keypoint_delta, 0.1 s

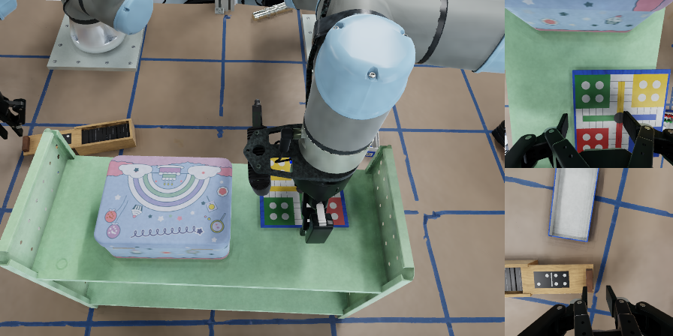R -514 718 484, 1 100 0, -97 0 -23, 30. L 103 526 227, 0 100 0, -3 0 100, 79. Camera 807, 4 87 49, 100 -5 0

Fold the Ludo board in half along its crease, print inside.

R500500500 L500507500502499461500500543
